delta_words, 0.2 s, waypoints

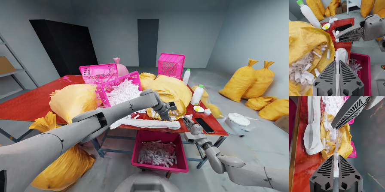R 335 555 508, -14 9 99, 2 -100 9, 17. L 208 551 497, 49 82 31, 16 27 -95, 13. Base. Camera 659, 0 55 83, 100 0 0

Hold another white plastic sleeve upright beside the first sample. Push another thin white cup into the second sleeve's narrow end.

R right 8 down 5 near 6 tipaway 1 tipright 2 close 13 L right 43 up 1 cw 1 close 7 B500500500
